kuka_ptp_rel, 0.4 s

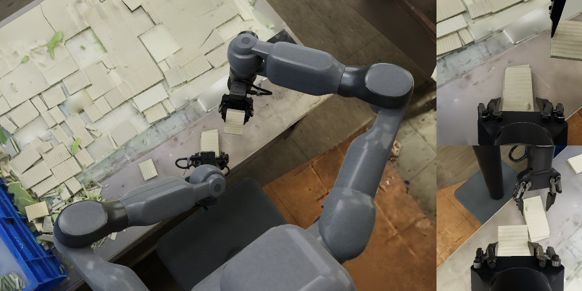R joints 29 28 -73 92 17 16 -84, 402 -251 107, -25 24 -94, 69 72 0, 60. L joints 154 84 -88 -103 -132 5 -55, 379 -135 19, 39 -27 -88, -56 -83 1, 73. Camera 163 -12 1400, 16 -11 -98, -59 -81 0

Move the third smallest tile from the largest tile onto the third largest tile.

R: GRIP(49.0)
L: PTP_REL {A1 -1.98, A2 -2.01, A3 -0.08, A4 -2.02, A5 0.51, A6 2.10, A7 1.39}
L: GRIP(73.2)
